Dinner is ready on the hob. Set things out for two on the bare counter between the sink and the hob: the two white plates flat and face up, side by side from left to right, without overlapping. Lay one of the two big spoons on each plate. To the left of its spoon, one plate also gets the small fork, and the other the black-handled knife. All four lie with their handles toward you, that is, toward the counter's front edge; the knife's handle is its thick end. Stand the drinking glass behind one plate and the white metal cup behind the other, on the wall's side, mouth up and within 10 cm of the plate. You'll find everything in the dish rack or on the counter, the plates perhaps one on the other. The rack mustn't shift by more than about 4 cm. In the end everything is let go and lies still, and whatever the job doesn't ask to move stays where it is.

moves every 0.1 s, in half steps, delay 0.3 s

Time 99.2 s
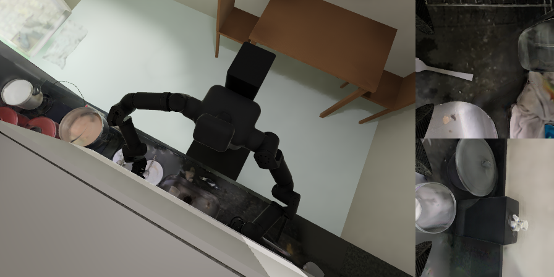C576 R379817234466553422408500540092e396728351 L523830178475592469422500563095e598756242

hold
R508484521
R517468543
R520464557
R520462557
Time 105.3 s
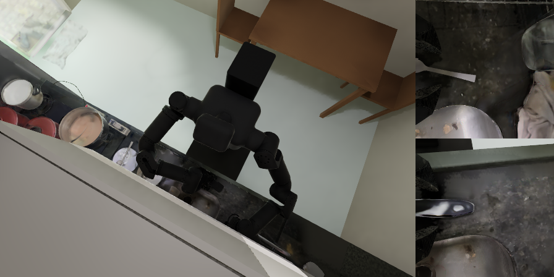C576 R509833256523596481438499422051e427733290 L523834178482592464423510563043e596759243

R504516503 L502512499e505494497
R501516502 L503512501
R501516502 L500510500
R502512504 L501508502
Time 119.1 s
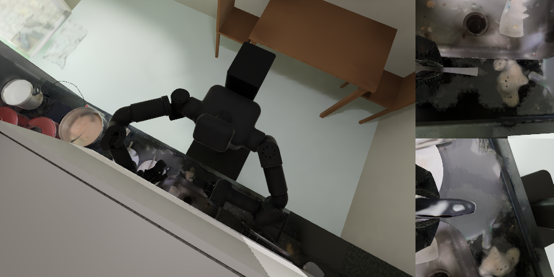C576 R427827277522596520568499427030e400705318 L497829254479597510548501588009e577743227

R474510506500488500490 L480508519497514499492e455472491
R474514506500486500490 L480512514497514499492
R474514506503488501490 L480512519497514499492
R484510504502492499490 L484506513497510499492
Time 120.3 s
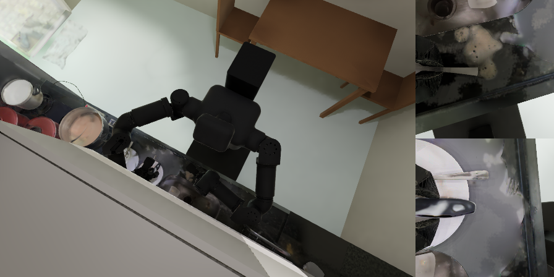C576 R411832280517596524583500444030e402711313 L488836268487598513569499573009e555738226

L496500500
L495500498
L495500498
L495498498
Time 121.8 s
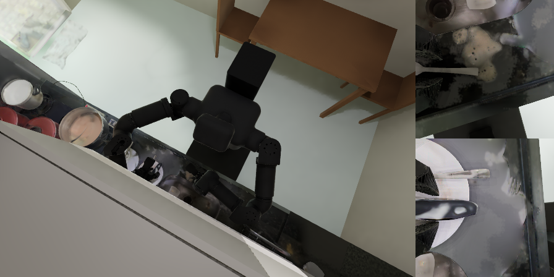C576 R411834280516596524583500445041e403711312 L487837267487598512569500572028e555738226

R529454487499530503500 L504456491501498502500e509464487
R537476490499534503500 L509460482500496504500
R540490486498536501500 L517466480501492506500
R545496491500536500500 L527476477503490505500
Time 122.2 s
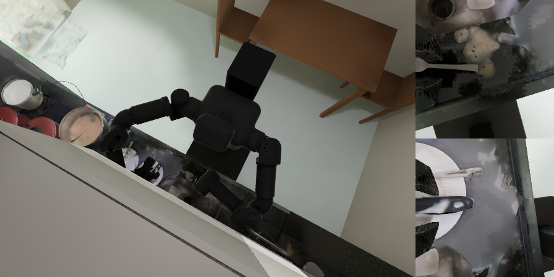C576 R414826279518596523578500437041e401706316 L488831268488598513569499572029e556735225

R545498491499536503500 L532482475503490505500e562476489
R548500493499536503500 L534486474504490507500e565474491
R553500493500536500500 L536490473504490507500
R555502492500536500500 L538492474503490505500
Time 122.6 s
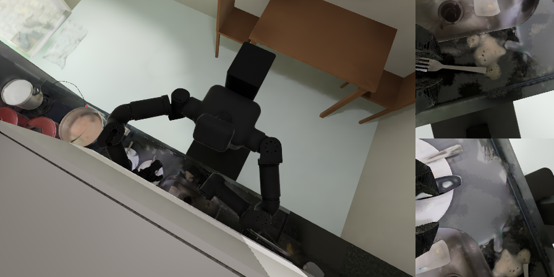C576 R422824276522596517558501419041e399702321 L492826264483598514565500576029e564731222

R558502491498536501500 L537492476503490505500
R565502491498536501500 L535492476503490505500
R568502492500536500500 L536492475503490505500
R571502493500534500500 L537492476503490505500
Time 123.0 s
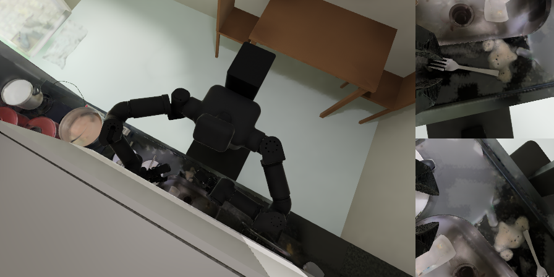C576 R432825274524597510533502406041e398701324 L499824259477596515559501581029e578727222

R573504494500534500500 L537492476505490506500
R576506495500534500500 L536492477505490506500
R576506495501534502500 L536492475503488505500
R577506497501534502500 L536492477503488505500
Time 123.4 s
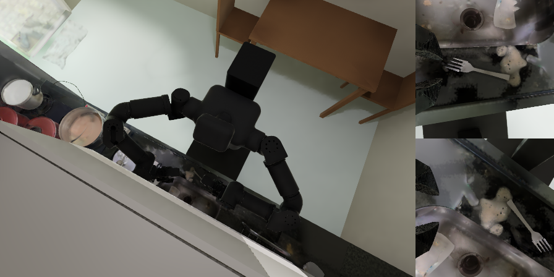C576 R445826272524597503505502400041e399702322 L506822254472595516553502585029e592724225

R579506496500532500500 L536492477503490505500
R579506496500534500500 L537492476505490504500
R578506494500534500500 L536490477505490506500e565496543
R580506493499534498500 L535492476504488507500e562498547
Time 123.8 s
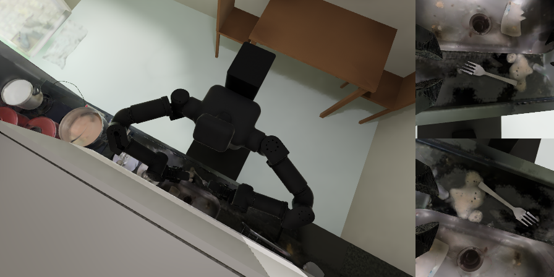C576 R458828270522598496477502403041e401706315 L513821249467593515546502589029e605722230

R577508492497534499500 L537494479504488507500
R547506496500520500500 L521496489502494504500
R544506498502516499500 L520496490503494501500
R541504493498524501500 L521496489504494503500
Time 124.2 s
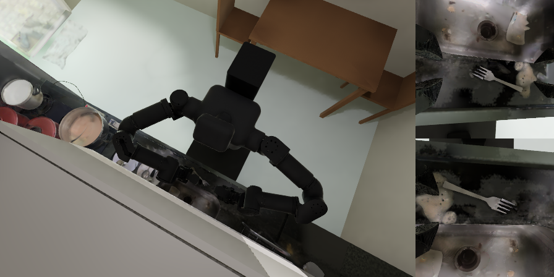C576 R472829268519598490451500413041e406715308 L520819244462591515540501592029e617720238

R547504496500522500500 L523496484502494504500
R529504496500512500500 L515498490
R523502493499508498500 L512500494501496502500
R522502495500512500500 L512498492
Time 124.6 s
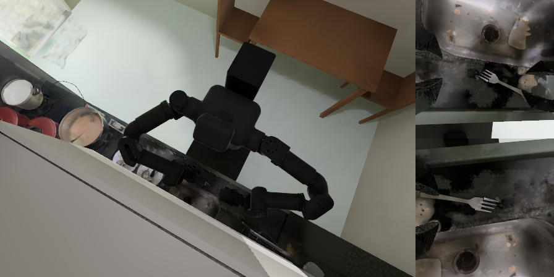C576 R480830268516598487438500421041e410722304 L524818242459590515536501593029e623719243

R522502495498512501500 L514500493503496501500
R521502496498508501500 L511500495
R519500497500508500500 L511500495501496502500
R518500495499508498500 L509500495
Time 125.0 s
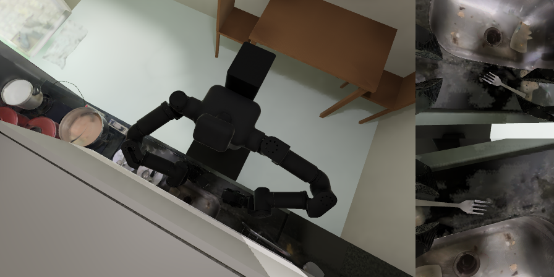C576 R485830267515598486432500427041e412726301 L527817240457589515534501594029e626718246

R515500495499508498500 L509500495
R514502497500508500500 L509500495503498501500
R509500495 L505500497
R505500497 L504500500
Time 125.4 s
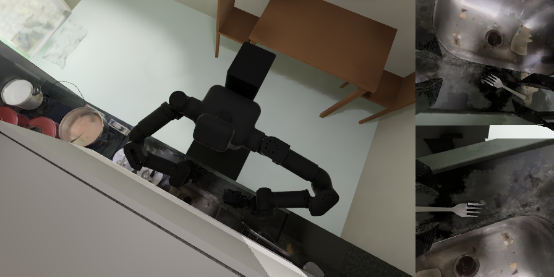C576 R488831267514598485428500431041e414728300 L528817239456589514532500595029e627718248

hold
hold
hold
hold
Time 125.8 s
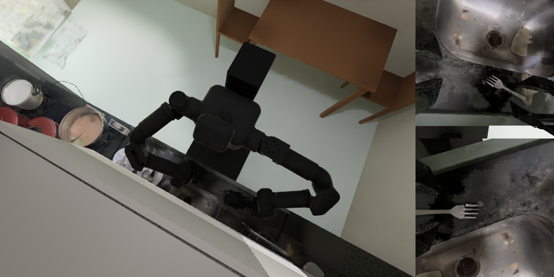C576 R490831267513598485426500433041e415729299 L529817238456588515531500595029e628717249

R498512496500500500482
R497524495500498500483
R497524499500498500486
R498520501500498500494
R498518501
R498518501
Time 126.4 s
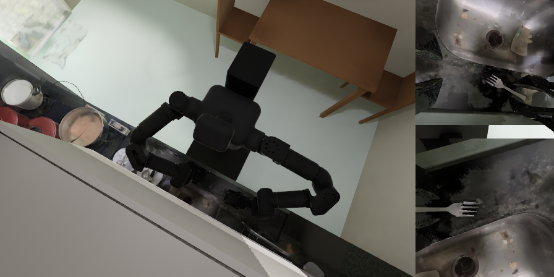C576 R489833266514598484426499433028e415730299 L529817238456588515531500595029e628717249

R498516501
R500512500
R501510502
R501512502
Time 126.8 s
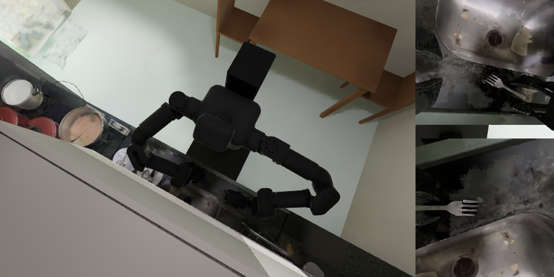C576 R489837265514598484427499432025e416731300 L529817238456588515531500595029e628717249

R499508503
R499504503
R499504503
R499504503
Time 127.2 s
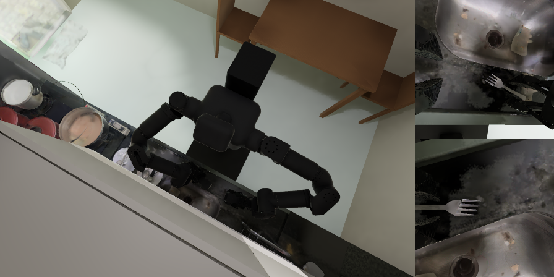C576 R489839265514598484427499432025e416732299 L529817238456588515531500595029e628717249

R499504503
R499504503
R499504503
R499504503
R499504503
R499504503
R499504503
R499504503
R499504503
R499504503500500500476
R499504503500500500476
R497502504501500502483
R496502505501500502494
R495504503501498502494
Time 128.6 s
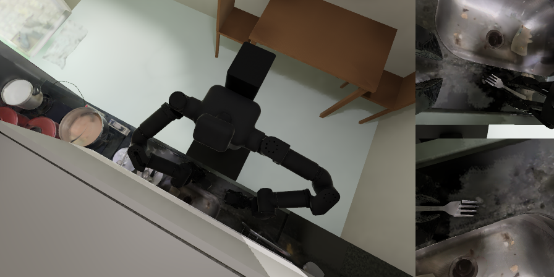C576 R489838265514598484427499432013e416732299 L529817238456588515531500595029e628717249

R495504503501498502494
R495502503
R494504505
R494504505
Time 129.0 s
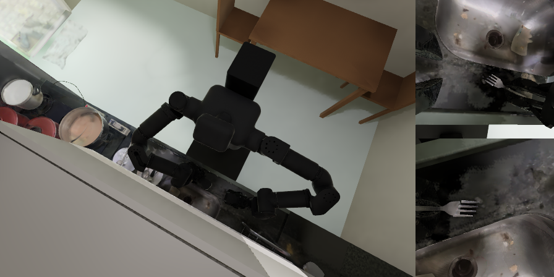C576 R490838265514598484427499432007e416732299 L529817238456588515531500595029e628717249

R496502505
R495502503
R495504503
R496502505
R496502505
R497502504
R496502502
R496502502
R497502504
R497502504
R496502502
R496502502
R497502504
R495478503
R493454504502502499494
R480444497499508498494
R464448496496512500494
R448466504497514499494
R441478508496518497494
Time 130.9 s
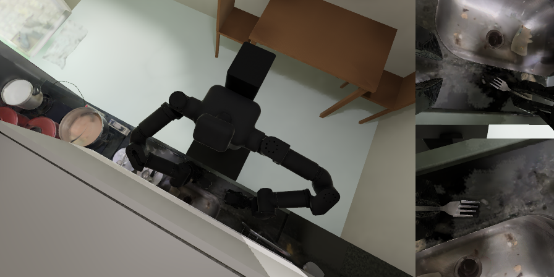C576 R487834267513598486426500433007e414730301 L529817238456588515531500595029e628717249

R435486509497520499494
R436488510499520498494
R436488510499520498494
R434488511497520499494
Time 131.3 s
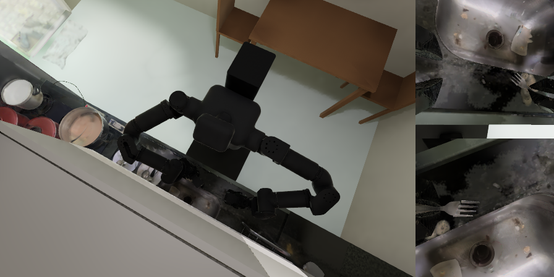C576 R477828269512598483420499441007e406725310 L529817238456588515531500595029e628717249

R434488511497520499494
R436488510497520499494e475474560
R435488509497522499494e479474560
R433486509497522499494
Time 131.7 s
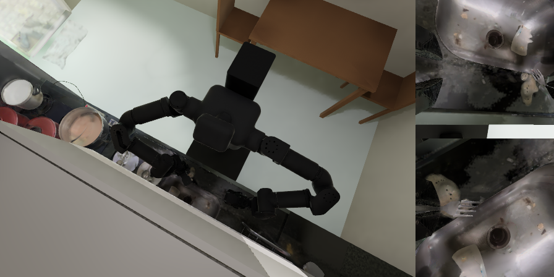C576 R463827273509598482412499452007e400722322 L529817238456588515531500595029e628717249

R433486509497522499494
R435486509497524499494
R435484509497524499494
R436484510497526499494
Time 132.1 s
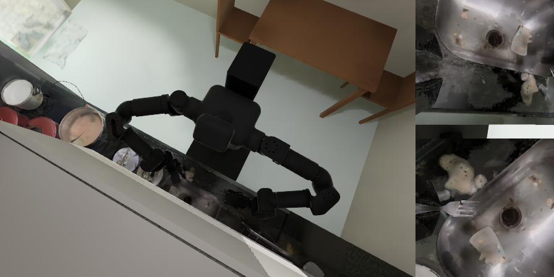C576 R449825276507598480406499465007e395718335 L529817238456588515531500595029e628717249

R433484509497528499494
R432482508497528499494
R431482506498530501494
R431482506496530502494
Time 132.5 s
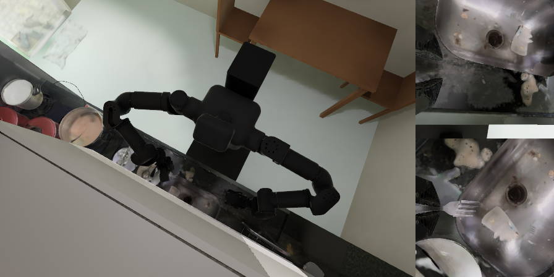C576 R436823279503598479402499482007e394716347 L529817238456588515531500595029e628717249

R428486505496528502494
R429488507496526502494
R431492506496524502494
R431494506497522499494
